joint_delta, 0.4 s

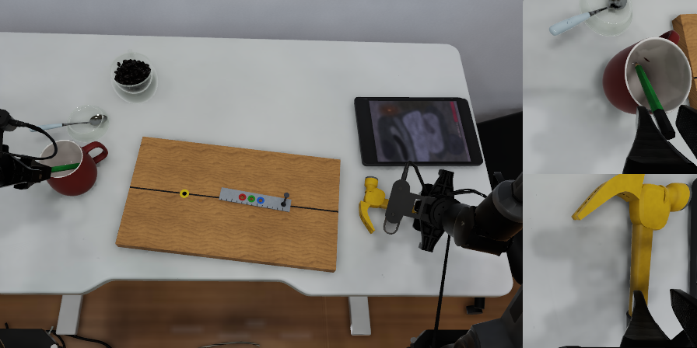R joints -10 128 -24 0 -37 -86, 297 -351 46, 45 -7 -89, 86 -23 46, 34. L joints 28 118 -44 -74 32 110, 333 354 111, 36 -37 -86, -29 -92 27, 29. Camera -10 -8 844, 42 -4 -91, -1 -100 4

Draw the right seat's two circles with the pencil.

R497446519496542493501 L492516495473493527499
